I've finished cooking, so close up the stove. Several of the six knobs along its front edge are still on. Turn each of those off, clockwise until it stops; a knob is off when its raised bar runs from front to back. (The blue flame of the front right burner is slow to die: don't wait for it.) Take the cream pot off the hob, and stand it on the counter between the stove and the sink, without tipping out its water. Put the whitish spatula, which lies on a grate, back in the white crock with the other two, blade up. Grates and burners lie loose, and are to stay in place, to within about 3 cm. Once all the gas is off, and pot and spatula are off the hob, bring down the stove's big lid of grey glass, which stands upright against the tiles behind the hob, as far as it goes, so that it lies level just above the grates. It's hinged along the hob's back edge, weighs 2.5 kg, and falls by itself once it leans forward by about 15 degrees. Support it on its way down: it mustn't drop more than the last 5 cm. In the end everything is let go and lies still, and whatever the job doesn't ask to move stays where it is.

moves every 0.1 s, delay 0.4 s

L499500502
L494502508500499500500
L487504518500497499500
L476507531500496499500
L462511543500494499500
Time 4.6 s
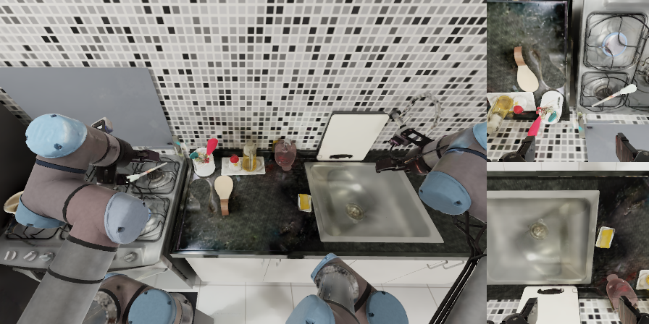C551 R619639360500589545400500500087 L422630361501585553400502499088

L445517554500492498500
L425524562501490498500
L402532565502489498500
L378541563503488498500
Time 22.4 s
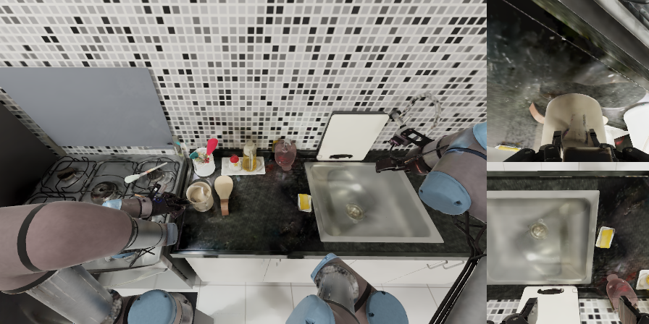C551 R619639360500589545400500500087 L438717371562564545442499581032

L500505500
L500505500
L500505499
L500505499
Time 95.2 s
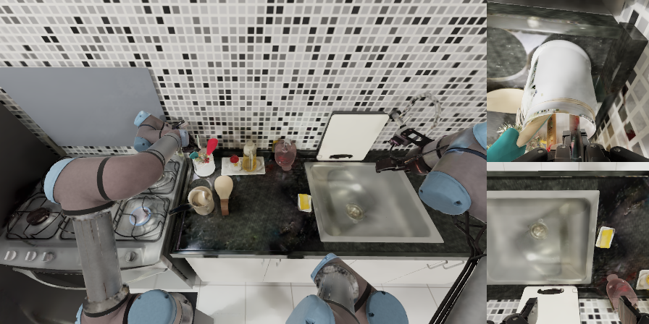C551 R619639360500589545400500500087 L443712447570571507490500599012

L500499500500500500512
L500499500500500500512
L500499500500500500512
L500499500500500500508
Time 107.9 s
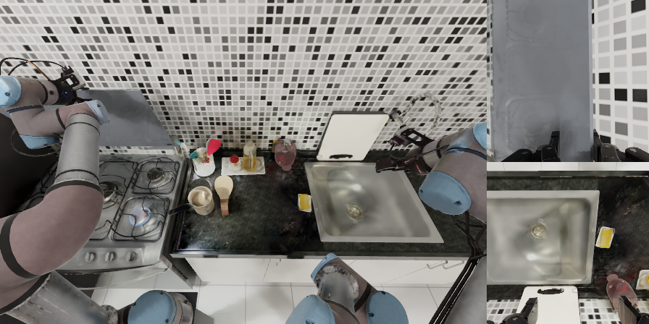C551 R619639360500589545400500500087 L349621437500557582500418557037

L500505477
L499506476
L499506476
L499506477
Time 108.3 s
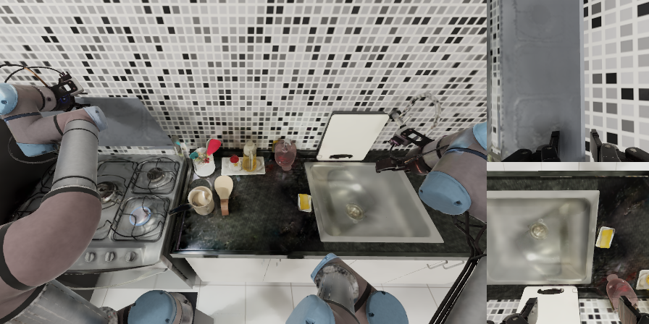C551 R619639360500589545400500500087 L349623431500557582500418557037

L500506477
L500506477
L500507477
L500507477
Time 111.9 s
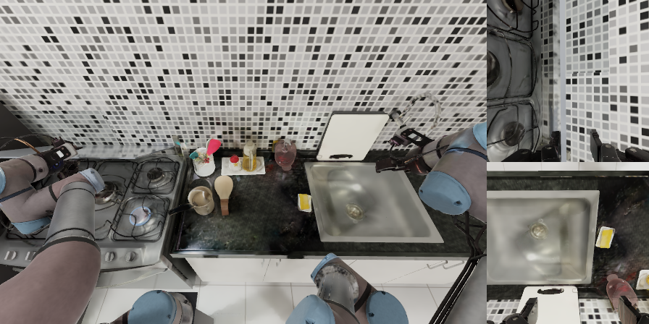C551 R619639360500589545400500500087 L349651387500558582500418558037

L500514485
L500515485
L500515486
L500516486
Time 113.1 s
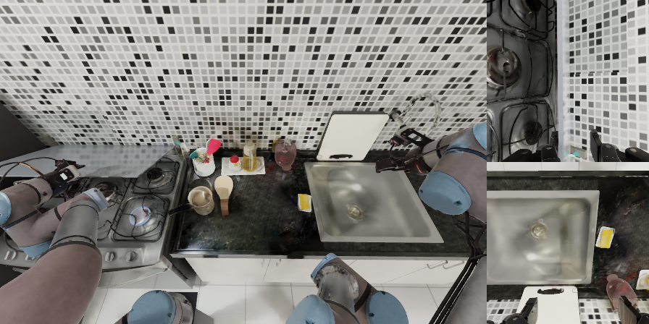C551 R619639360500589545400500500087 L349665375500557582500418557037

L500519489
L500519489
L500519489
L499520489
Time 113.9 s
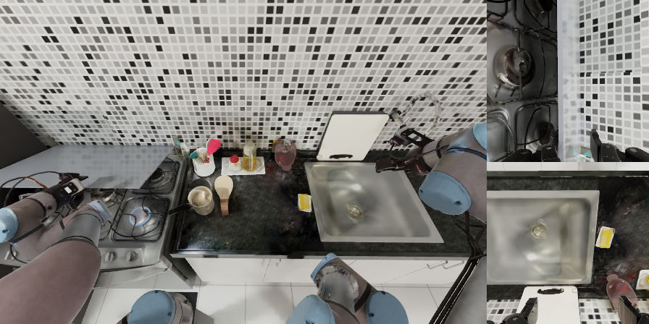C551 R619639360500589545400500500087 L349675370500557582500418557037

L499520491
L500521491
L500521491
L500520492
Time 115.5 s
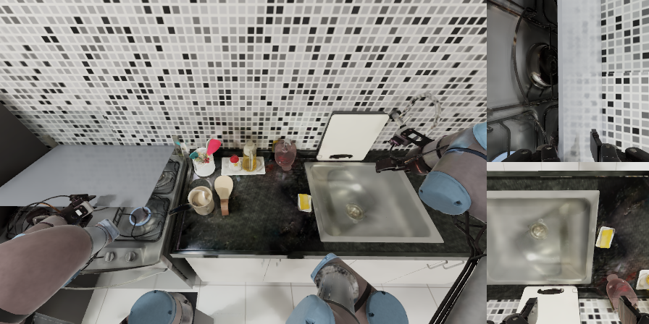C551 R619639360500589545400500500087 L349697361500557582500418557037

L499520495
L499520495
L499521495
L499522495
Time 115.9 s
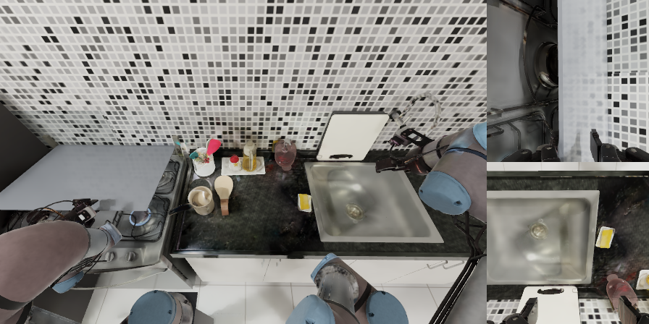C551 R619639360500589545400500500087 L349702359500557582500418557037

L499521495
L499521495
L500521495
L500520496
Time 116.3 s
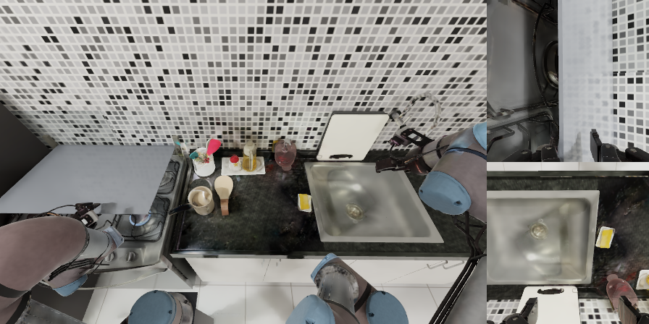C551 R619639360500589545400500500087 L349708358500557582500418557037

L500519496
L500516497
L499515497
L499513497
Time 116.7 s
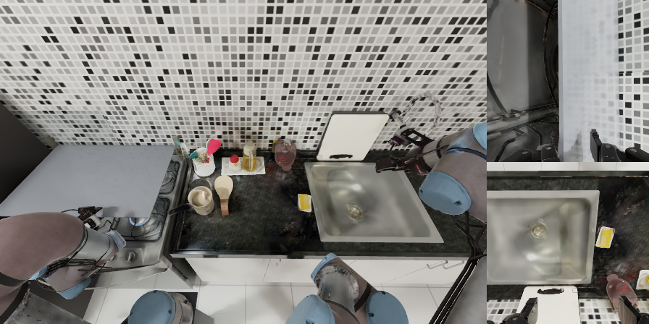C551 R619639360500589545400500500087 L349714356500557582500418557037

L499512497
L499511498
L499510498
L499509498
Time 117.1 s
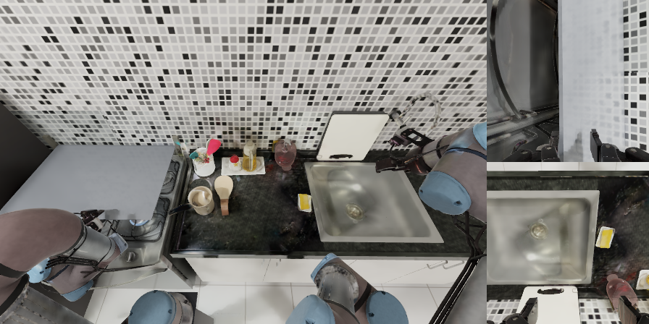C551 R619639360500589545400500500087 L349718355500557582500418557037

L499507499
L499506499
L500505499
L500505498
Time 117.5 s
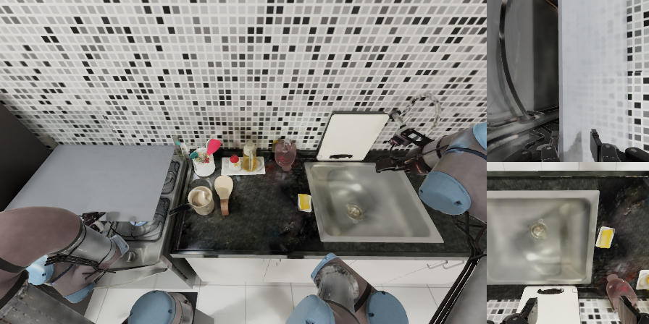C551 R619639360500589545400500500087 L349721355500557582500418557037

L500505498
L500504498
L499504499
L499503499
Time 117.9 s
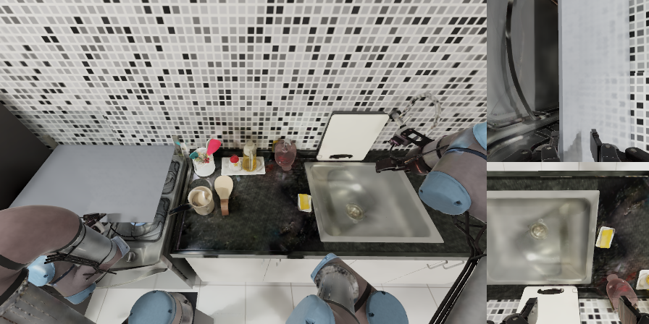C551 R619639360500589545400500500087 L349723354500557582500418557037

L499503499
L499502499
hold
L499501499
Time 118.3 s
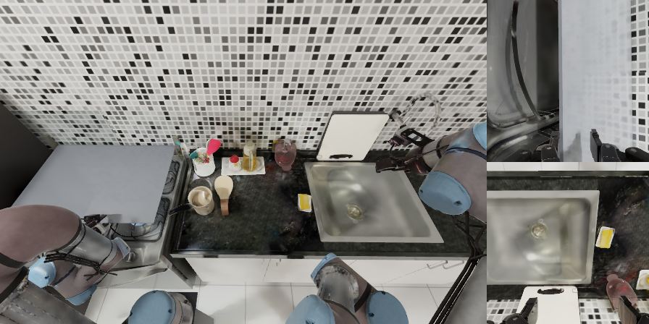C551 R619639360500589545400500500087 L349724354500557582500418557037

L499500498
L499500498
L499500497
L500500497
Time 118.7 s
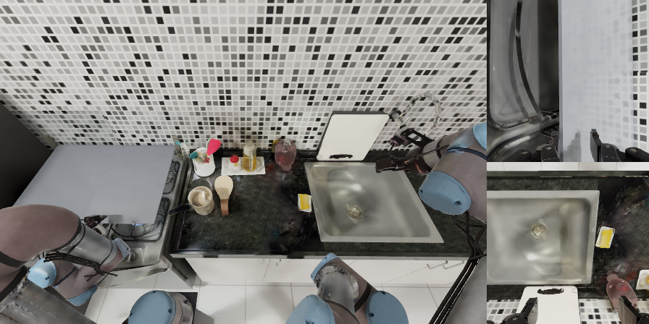C551 R619639360500589545400500500087 L349725353500557582500418557037

L500501497
L500502497
L500501497
L500501498
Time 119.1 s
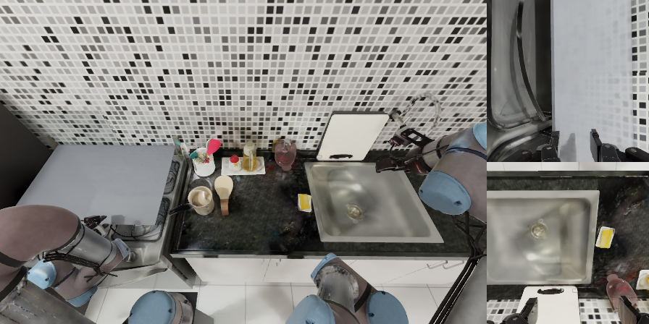C551 R619639360500589545400500500087 L349725353500557582501418557037

hold
hold
hold
hold
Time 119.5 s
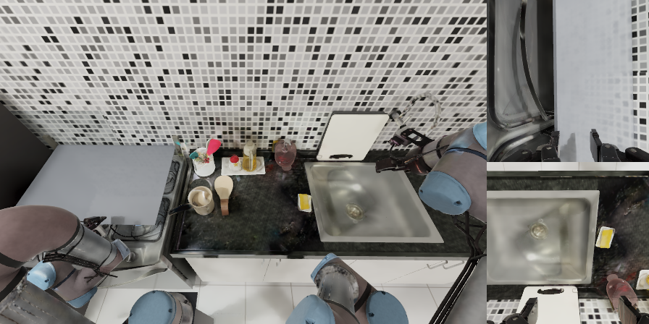C551 R619639360500589545400500500087 L349725352500557582501418557037

L499494492
L499488484
L499475471
L499463460
L500448458
L500436459
L500426467500500500540
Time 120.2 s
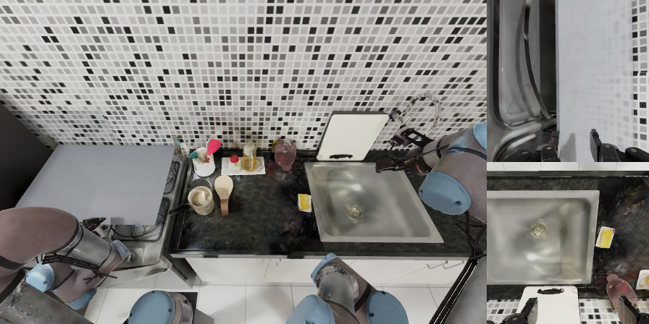C551 R619639360500589545400500500087 L349725350500557582501418557037

L501420473500500500540
L501420479500500500540
L500422484500500500540
L500433487500500500540
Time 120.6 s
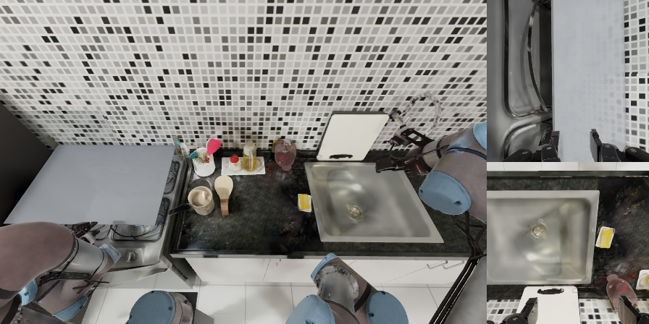C551 R619639360500589545400500500087 L348713341500557582501418557037

L501443490500500500525
L501460493500500500512
L501474496500500500512
L500485498
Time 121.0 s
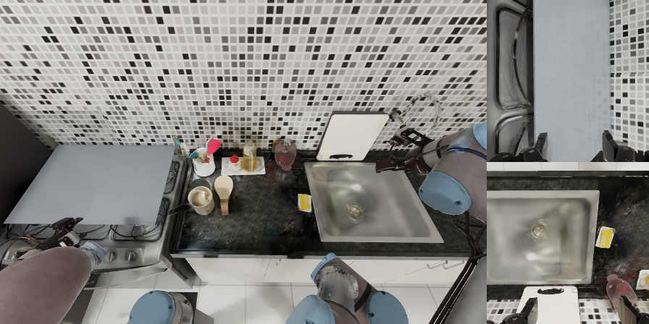C551 R619639360500589545400500500087 L348693335500557582500418557077

L500492499
L500495500
L500497500
hold
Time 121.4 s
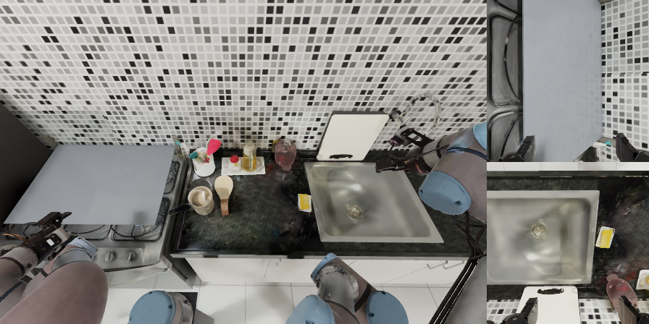C551 R619639360500589545400500500087 L349685333500557582500418557088

hold
hold
hold
hold
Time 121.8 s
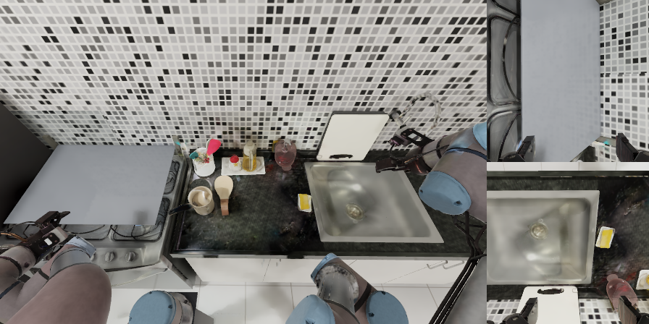C551 R619639360500589545400500500087 L349683333500557582500418557088

hold
hold
hold
hold
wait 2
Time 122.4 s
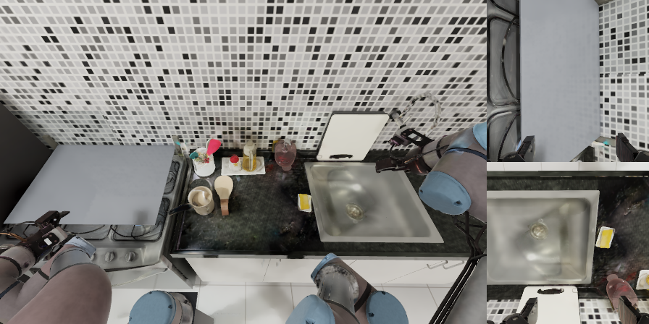C551 R619639360500589545400500500087 L348683333500557582500418557088

hold
hold
hold
hold
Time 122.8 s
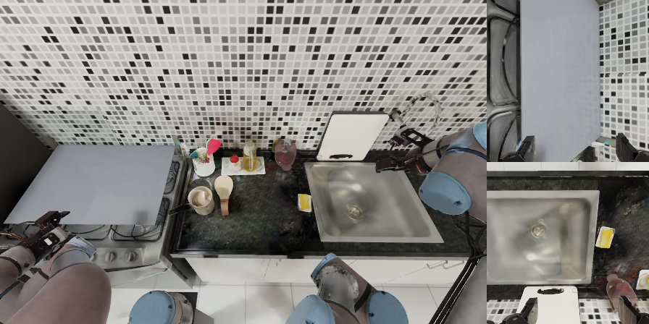C551 R619639360500589545400500500087 L349683333500557582500418557088

hold
hold
hold
hold
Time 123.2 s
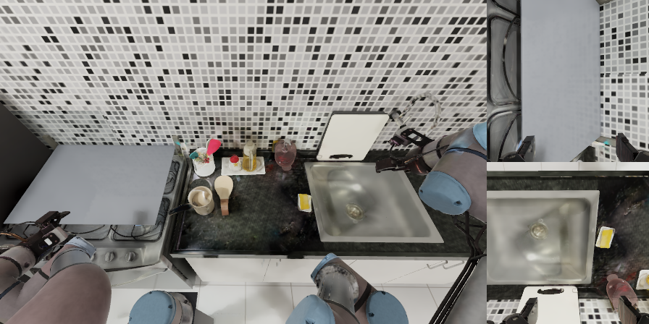C551 R619639360500589545400500500087 L349683333500557582500418557088

done
